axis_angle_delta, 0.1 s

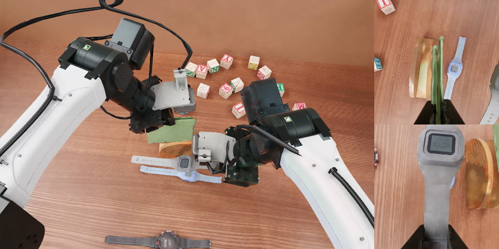R 305 -69 188, 9 44 -89, 99 4 12, 16. L 377 42 230, 13 -50 -86, -98 -20 -4, 5. Camera 40 -17 805, 50 3 -87, 10 -99 2

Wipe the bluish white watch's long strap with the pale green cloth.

right position: 0.0 0.0 0.0; gripper: 0.0
left position: -2.9 2.0 5.1; rotation: -0.63 0.19 0.75 14.7; gripper: 0.0
